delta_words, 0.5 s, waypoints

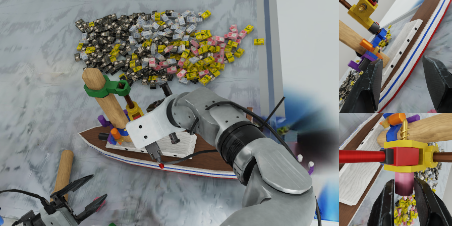R -152 550 383, -61 66 45, -29 -71 64, 19. L -286 618 271, 78 10 61, 39 69 -61, 41. Camera 717, -17 81 56, 98 21 0

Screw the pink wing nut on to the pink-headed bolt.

R right 0 close 19 L left 31 down 40 near 23 tipnear 28 ccw 21 tipright 9 open 1
